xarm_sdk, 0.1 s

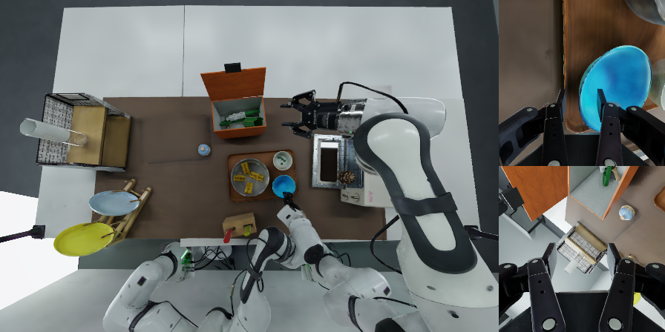R 652 -132 374, 27 78 -56, -77 -17 -61, 56. L 352 -203 50, 44 6 -89, 89 11 45, 39. Camera 435 -17 874, 9 0 -100, 0 -100 0
right.set_servo_cartesian([651.8, -131.8, 373.5, -132.5, 33.9, -46.0])
right.set_gripper_position(536)
left.set_servo_cartesian([351.8, -202.8, 49.9, 153.5, -0.1, 97.4])
left.set_gripper_position(378)

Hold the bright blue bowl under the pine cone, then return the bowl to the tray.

right.set_gripper_position(538)
left.set_servo_cartesian([350.6, -201.8, 50.1, 154.0, 0.0, 97.0])
left.set_gripper_position(1)
